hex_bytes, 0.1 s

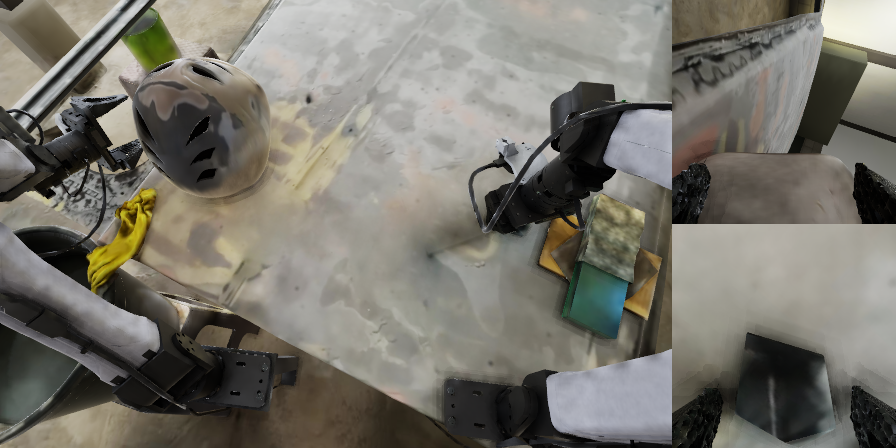R 269 538 217, -4 100 5, 96 2 27, 74. L -407 477 406, 54 29 79, -2 -93 36, 83. Camera 552, -6 93 37, 100 6 0

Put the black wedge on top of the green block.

8008008007F87FD800A7B8008008008008008001F9
